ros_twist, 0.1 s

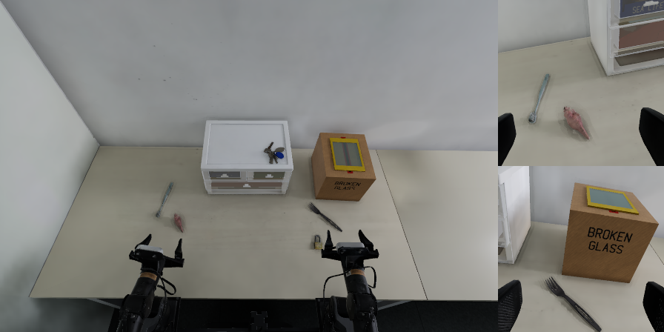R 207 -310 225, 96 -8 -27, -4 -99 14, 92. L 192 280 188, 93 -7 -37, -11 -99 -10, 95. Camera -100 12 1055, 57 -1 -82, 1 -100 2

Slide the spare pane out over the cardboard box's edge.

right_twist: {linear: {x: 0.236, y: -0.002, z: 0.022}, angular: {x: 0.13, y: 0.87, z: -0.03}}
right_gripper: {position: 0.074}
left_twist: {linear: {x: 0.110, y: -0.148, z: -0.022}, angular: {x: -0.11, y: 0.91, z: -0.29}}
left_gripper: {position: 0.086}
